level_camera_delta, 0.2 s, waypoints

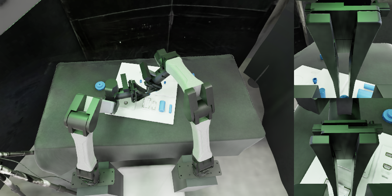R -5 783 509, -68 71 -16, -23 1 97, 12. L -17 800 507, 97 3 23, 23 1 -97, 20. Camera 889, -2 86 51, 100 2 0

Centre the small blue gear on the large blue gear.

R500500500500500501494 L500500500499500501493
